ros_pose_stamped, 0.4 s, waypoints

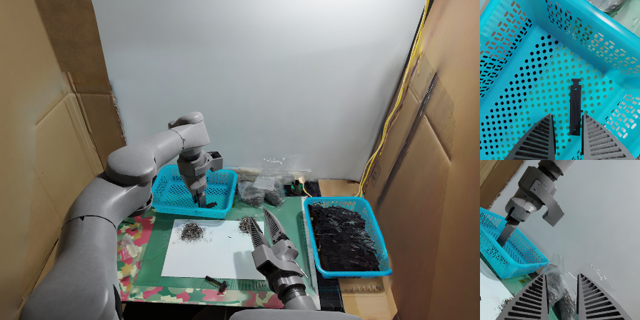R 512 18 140, 95 31 -3, 26 -72 64, 40. L 655 221 27, 9 0 -100, -84 -54 -7, 38. Camera -108 47 878, 76 4 -65, 5 -100 0
right_pose: {position: {x: 0.5123, y: 0.0180, z: 0.1400}, orientation: {x: 0.630, y: 0.347, z: 0.683, w: 0.133}}
right_gripper: {position: 0.0403}
left_pose: {position: {x: 0.6548, y: 0.2214, z: 0.0271}, orientation: {x: -0.877, y: 0.478, z: -0.042, w: 0.020}}
left_gripper: {position: 0.0381}

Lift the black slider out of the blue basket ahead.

right_pose: {position: {x: 0.5123, y: 0.0179, z: 0.1400}, orientation: {x: 0.629, y: 0.347, z: 0.683, w: 0.133}}
right_gripper: {position: 0.0398}
left_pose: {position: {x: 0.6536, y: 0.2214, z: 0.0211}, orientation: {x: -0.877, y: 0.478, z: -0.041, w: 0.020}}
left_gripper: {position: 0.0378}
